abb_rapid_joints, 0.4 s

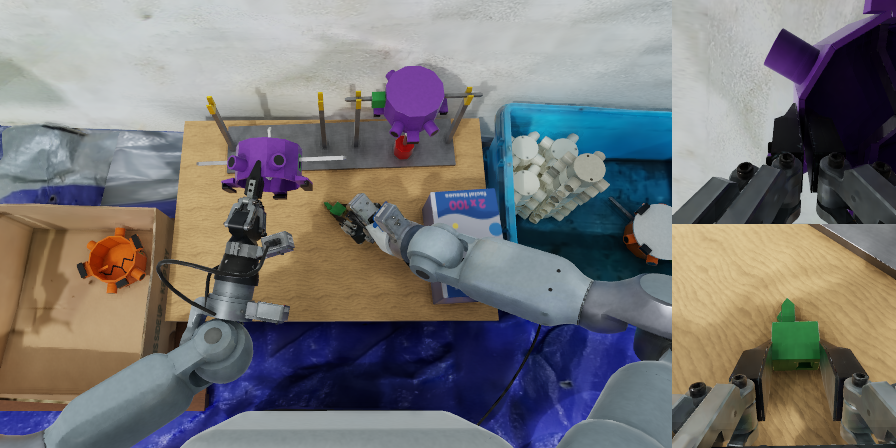R joints -17 48 -62 93 58 -13 10, 470 7 175, 48 57 -66, 77 -64 0, 29. L joints 72 -38 15 -125 44 42 -30, 447 136 484, 97 -17 15, 12 -17 -98, 4. Camera 143 1 1184, 28 1 -96, 0 -100 -2
T_ROB_R: MoveAbsJ [-17.1,48.0,-61.7,93.4,57.8,-13.0,10.1], vmax, fine, tool0;
T_ROB_R: g_MoveTo 28.7;
T_ROB_L: MoveAbsJ [71.9,-38.4,14.9,-125.2,44.1,41.9,-30.1], vmax, fine, tool0;
T_ROB_L: g_MoveTo 3.5;

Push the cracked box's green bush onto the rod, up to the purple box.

T_ROB_R: MoveAbsJ [-16.4,47.3,-61.4,95.0,58.6,-14.5,10.1], vmax, fine, tool0;
T_ROB_R: g_MoveTo 0.0;
T_ROB_L: g_MoveTo 0.0;
